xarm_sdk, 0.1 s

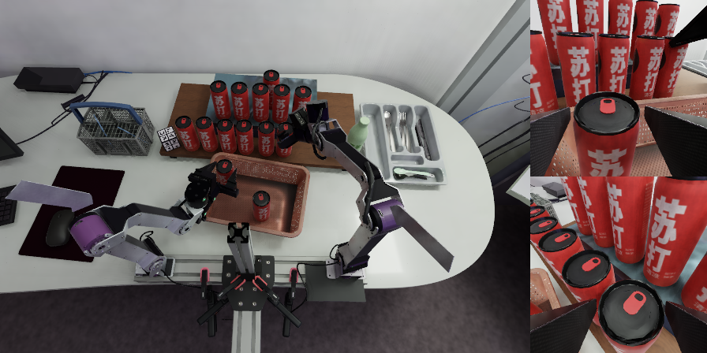R 421 -112 188, 60 48 -64, 63 -78 0, 66. L 301 90 137, 91 -34 -24, -35 -94 2, 73. Camera -158 -47 940, 47 0 -88, 1 -100 0
right.set_servo_cartesian([421.4, -112.4, 187.9, -180.0, -50.1, 38.8])
right.set_gripper_position(632)
left.set_servo_cartesian([301.1, 89.7, 137.3, 176.1, -76.1, -16.7])
left.set_gripper_position(705)

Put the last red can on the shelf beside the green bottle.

right.set_servo_cartesian([405.2, -121.2, 212.7, -180.1, -49.2, 39.0])
right.set_gripper_position(707)
left.set_servo_cartesian([302.1, 90.4, 126.9, 177.7, -75.3, -18.1])
left.set_gripper_position(670)
